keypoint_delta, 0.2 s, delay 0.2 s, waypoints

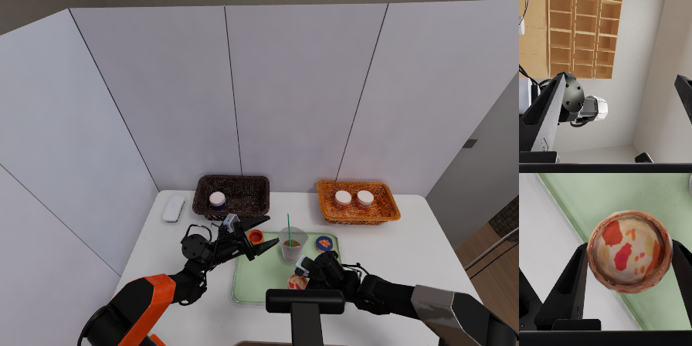R 101 768 283, -56 75 35, 58 6 81, 64. L 15 555 342, 93 -23 29, -27 -95 13, 90. Camera 858, -2 71 70, 100 2 0

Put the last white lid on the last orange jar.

R535481485486478517471479500 L502501501499499501501507497
